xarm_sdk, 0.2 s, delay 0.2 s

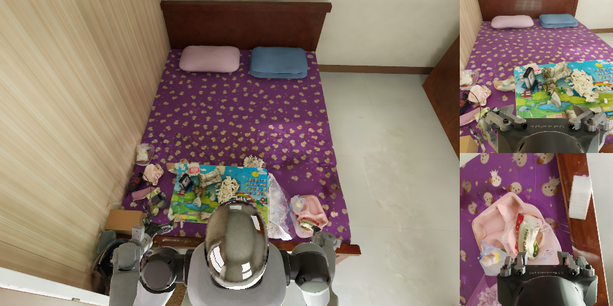R 331 -453 122, 43 -2 -90, -87 24 -43, 53. L 294 337 511, 77 -22 -60, -25 -97 4, 102. Camera -157 3 1712, 56 2 -83, 0 -100 -2
right.set_servo_cartesian([331.4, -453.2, 122.1, -154.7, 4.8, -102.8])
right.set_gripper_position(440)
left.set_servo_cartesian([294.1, 336.9, 510.7, 176.5, -53.3, -11.7])
left.set_gripper_position(850)

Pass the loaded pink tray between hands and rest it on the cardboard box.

right.set_servo_cartesian([332.7, -461.3, 90.0, -159.5, 10.1, -104.1])
right.set_gripper_position(442)
